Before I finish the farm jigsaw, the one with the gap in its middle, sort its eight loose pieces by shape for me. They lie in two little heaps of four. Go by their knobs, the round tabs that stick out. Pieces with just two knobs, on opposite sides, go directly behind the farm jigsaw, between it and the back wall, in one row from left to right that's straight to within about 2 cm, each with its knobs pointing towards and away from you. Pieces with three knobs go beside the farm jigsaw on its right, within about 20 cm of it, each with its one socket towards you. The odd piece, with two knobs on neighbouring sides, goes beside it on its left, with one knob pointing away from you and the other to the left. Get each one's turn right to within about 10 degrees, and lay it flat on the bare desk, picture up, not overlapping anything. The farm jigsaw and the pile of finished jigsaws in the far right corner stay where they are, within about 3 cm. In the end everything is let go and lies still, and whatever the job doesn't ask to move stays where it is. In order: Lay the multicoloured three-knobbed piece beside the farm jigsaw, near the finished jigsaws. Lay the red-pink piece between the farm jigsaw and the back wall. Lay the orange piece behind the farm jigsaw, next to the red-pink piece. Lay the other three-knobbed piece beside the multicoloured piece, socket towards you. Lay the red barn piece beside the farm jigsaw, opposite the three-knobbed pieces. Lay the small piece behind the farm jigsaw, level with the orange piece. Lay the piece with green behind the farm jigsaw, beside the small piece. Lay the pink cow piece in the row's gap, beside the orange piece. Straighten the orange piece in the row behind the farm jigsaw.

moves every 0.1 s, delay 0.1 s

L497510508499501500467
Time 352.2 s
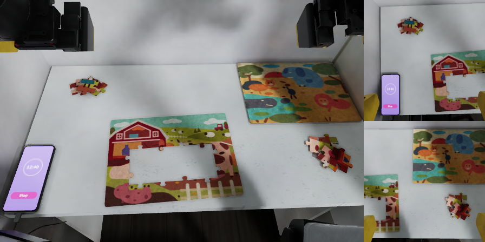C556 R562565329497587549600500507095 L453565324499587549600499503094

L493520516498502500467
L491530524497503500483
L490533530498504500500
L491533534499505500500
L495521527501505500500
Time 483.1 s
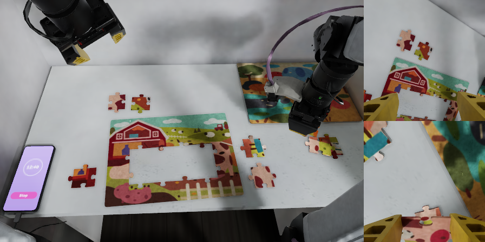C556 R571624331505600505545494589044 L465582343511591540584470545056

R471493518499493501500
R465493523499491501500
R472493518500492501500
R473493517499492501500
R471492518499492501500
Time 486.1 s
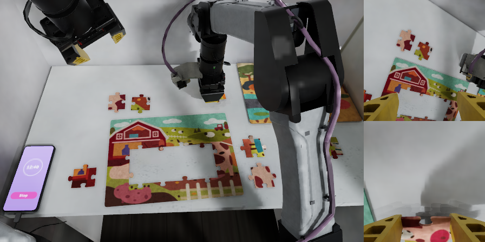C556 R523639363504600500488500599044 L465582343511591540584470545056

R497508499
R497507499
R497505498
R498504498
R498503498
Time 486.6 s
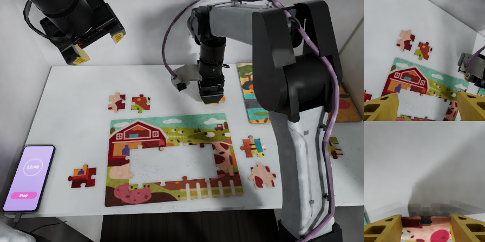C556 R523641363504600501488500599044 L465582343511591540584470545056

R498503498
R497503498
R498503498
R498502497
R498502497
R497502497
R497502498
R498502498
R498502498
R498502498
R497502498499498501514
R497502498499498501513
R498502498499499501509
R498501498
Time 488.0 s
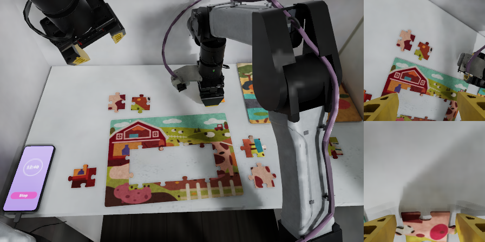C556 R523641363504600501488500599056 L465582343511591540584470545056

R498501498
R498501498
R498489498
R498477498
R504457495498500501500
R509439494499502502500
R520443487500504502500
R531450480500505502500
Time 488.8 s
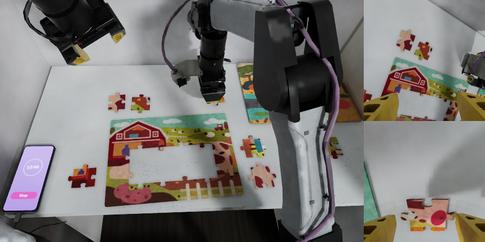C556 R523635362504600499488502599056 L465582343511591540584470545056

R538461476500506502500
R541475473499506501500
R539484473499505502500
R537487476501505502500
R536486481504505503500
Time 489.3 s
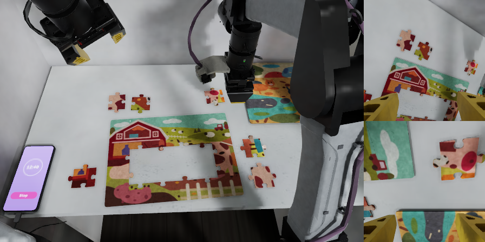C556 R541626351504600494499506600056 L465582343511591540584470545056

R536485484505505503500
R536485485505504503500
R536485486505504502500
R536487484505504502500
R535487483505504502500
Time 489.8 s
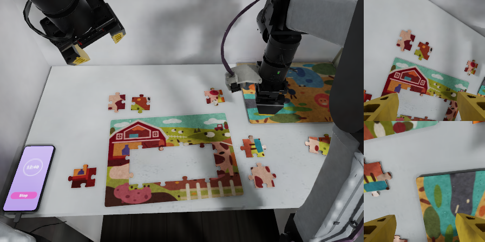C556 R555625343503600495508505600056 L465582343511591540584470545056

R536488482504503502500
R536488483504503502500
R536489483504503502500
R536489482504503502500
R536489482504503501500
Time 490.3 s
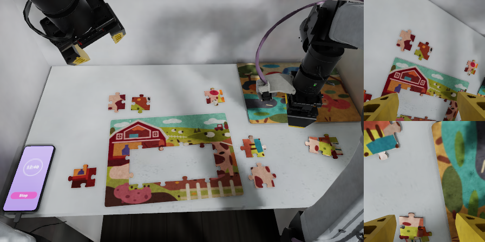C556 R573625334502600495519505598056 L465582343511591540584470545056

R535490482504503501500
R522490488504500501500
R518496490504499501500
R516500492504499501500
R516503491503500501500
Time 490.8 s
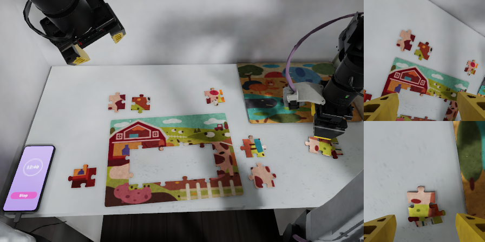C556 R583625328501600495523504597056 L465582343511591540584470545056

R517502493504501500500
R510498498504499500500
R505500501504498500500
R502501502504498500500
R502503501503499500500
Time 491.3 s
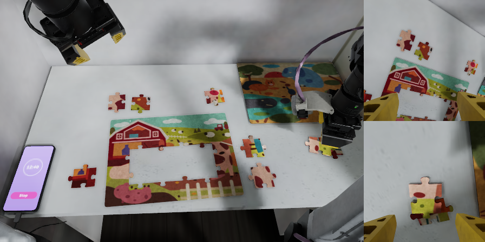C556 R588629325501600496525503597056 L465582343511591540584470545056

R502503500
R502502502
R501503501
R501505501
R500504500
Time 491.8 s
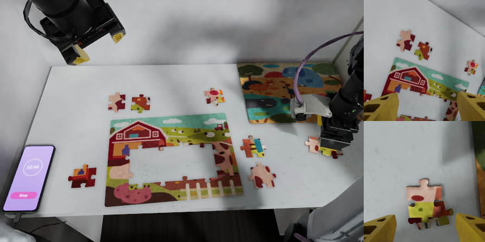C556 R588631325502600498525502597056 L465582343511591540584470545056

R500502500
hold
hold
hold
hold
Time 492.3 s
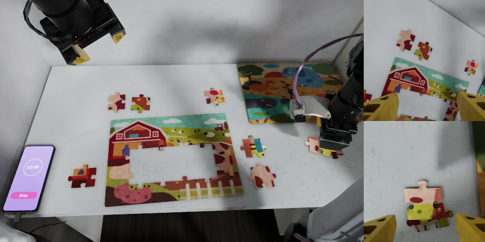C556 R588632325502600498524501597056 L465582343511591540584470545056

hold
hold
hold
hold
R500507499
